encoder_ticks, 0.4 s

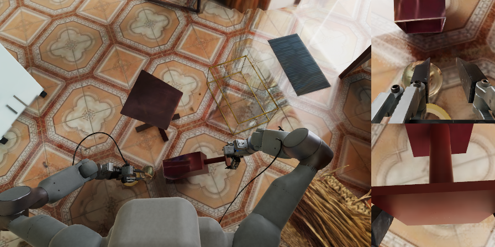R joints 31 50 -130 77 55 19 -29, 412 -268 166, -3 44 -90, 100 7 0, 97. L joints 14 -32 71 -79 -36 -19 34, 347 157 140, 4 -76 -65, -100 -6 0, 31. Camera 40 -46 1511, 40 -2 -92, -3 -100 1
2400,2614,573,2924,2676,2267,1723,97,2213,1683,2855,1154,1641,1834,2440,31

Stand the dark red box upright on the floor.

2218,2608,656,2708,2710,2442,1651,56,2226,1622,2858,1152,1651,1881,2392,32
